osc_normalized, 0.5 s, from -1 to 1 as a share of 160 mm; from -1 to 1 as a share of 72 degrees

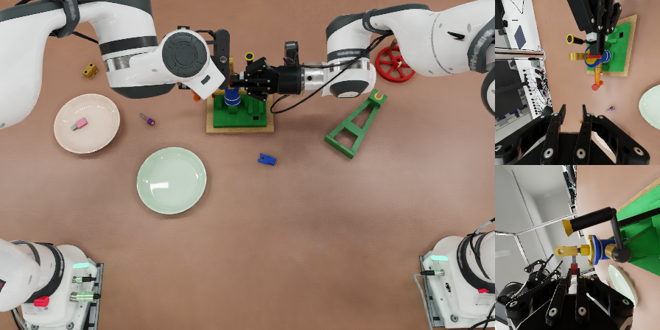R 460 52 192, 2 100 -3, -30 -2 -95, 15. L 482 172 262, 55 17 -82, -84 6 -55, 39. Camera -66 13 1039, 33 1 -94, -2 -100 -2

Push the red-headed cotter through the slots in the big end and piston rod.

[0.037, -0.001, -0.011, 0.000, 0.000, 0.000, 1.00, 0.000, 0.000, 0.000, 0.000, 0.000, 0.000, 0.12]
